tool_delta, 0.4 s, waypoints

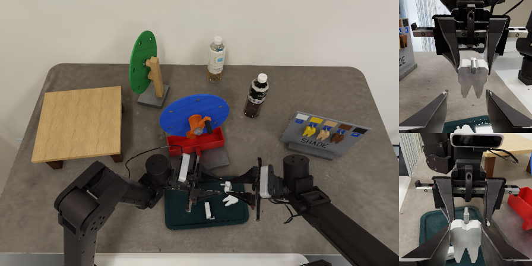R 96 718 237, -94 31 14, 15 0 99, 30. L 66 742 246, 99 2 -15, -15 -1 -99, 38. Camera 873, 1 87 50, 100 -1 0

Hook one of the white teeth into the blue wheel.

R492558518453508509489 L562461364539483492501
